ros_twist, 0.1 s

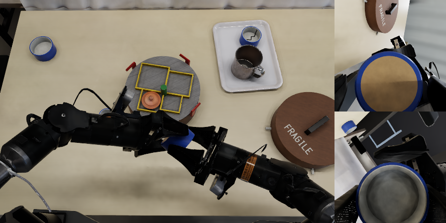R 181 -30 251, 37 92 -12, -75 37 54, 65. L 188 -10 258, 5 -89 -45, 10 -45 89, 89. Camera 8 -16 849, 37 3 -93, 3 -100 -1

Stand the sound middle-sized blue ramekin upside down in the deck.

right_twist: {linear: {x: 0.000, y: 0.000, z: 0.000}, angular: {x: 0.00, y: 0.00, z: 0.00}}
right_gripper: {position: 0.054}
left_twist: {linear: {x: 0.000, y: 0.004, z: 0.001}, angular: {x: 0.00, y: 0.00, z: 0.00}}
left_gripper: {position: 0.089}
